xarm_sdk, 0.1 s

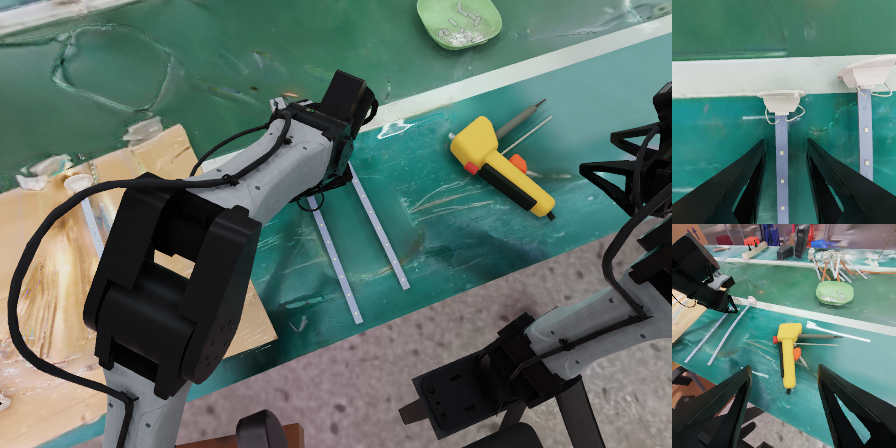R 184 -428 177, 77 36 -53, 38 -92 -8, 70. L 372 -96 18, 39 0 -92, -1 -100 -1, 43. Camera 5 19 695, 37 -18 -91, -37 -93 3
right.set_servo_cartesian([183.9, -427.6, 177.3, -171.5, -57.3, 15.0])
right.set_gripper_position(608)
left.set_servo_cartesian([371.6, -96.5, 17.7, -179.7, -23.2, -0.8])
left.set_gripper_position(373)

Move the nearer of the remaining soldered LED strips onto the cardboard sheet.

right.set_servo_cartesian([183.9, -427.6, 177.3, -171.4, -57.3, 14.9])
right.set_gripper_position(611)
left.set_servo_cartesian([372.7, -94.6, 18.1, -179.1, -23.6, -0.7])
left.set_gripper_position(376)
